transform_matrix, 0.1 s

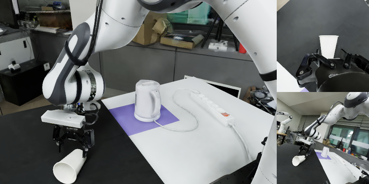R 515 338 83, -18 21 -96, 69 72 2, 88. Camera -142 438 650, 78 -44 -45, -49 -87 0
matrix: -0.697 0.693 -0.184 0.515 0.662 0.721 0.207 0.338 0.276 0.022 -0.961 0.083; gripper: 0.088

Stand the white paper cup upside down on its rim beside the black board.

matrix: -0.607 0.708 -0.362 0.512 0.606 0.706 0.366 0.339 0.515 0.003 -0.857 0.064
